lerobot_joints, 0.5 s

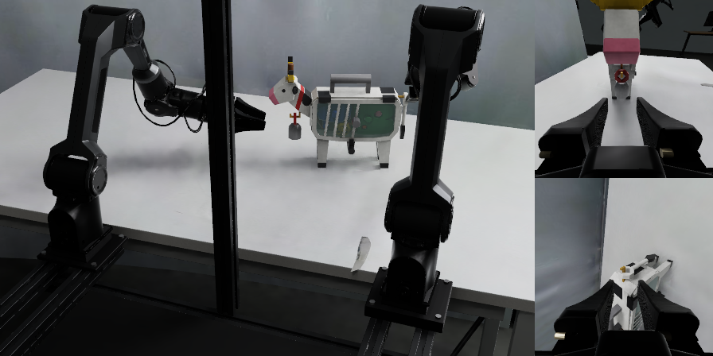R joints 2 98 -66 49 32 31, 449 -239 189, 63 36 -69, -68 -18 -71, 31. L joints 2 121 -59 80 -66 -33, 400 79 105, 23 -95 -21, -97 -24 0, 37. Camera -943 -322 740, 84 24 -49, 27 -96 0
{"right_j1.pos": 2.5, "right_j2.pos": 98.3, "right_j3.pos": -66.5, "right_j4.pos": 48.8, "right_j5.pos": 32.5, "right_j6.pos": 30.7, "right_grip.pos": 31, "left_j1.pos": 1.8, "left_j2.pos": 120.9, "left_j3.pos": -58.6, "left_j4.pos": 79.7, "left_j5.pos": -65.8, "left_j6.pos": -32.5, "left_grip.pos": 37}

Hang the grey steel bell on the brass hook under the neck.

{"done": true}
